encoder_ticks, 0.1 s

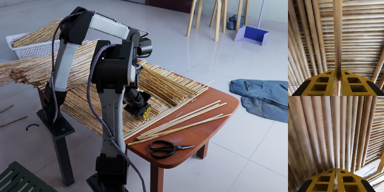R joints 46 102 57 -21 21 -53, 303 8 28, 51 3 -86, 86 9 51, 0. L joints -4 115 87 -65 0 -99, 366 203 51, -4 0 -100, 100 8 -4, 6. Camera -242 -688 671, 52 67 -53, 79 -61 0
2577,3209,2691,1805,2285,1441,0,1998,3359,3042,1311,2053,927,6

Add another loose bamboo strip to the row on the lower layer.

2582,3220,2685,1802,2263,1443,0,2006,3362,3032,1326,2060,918,1
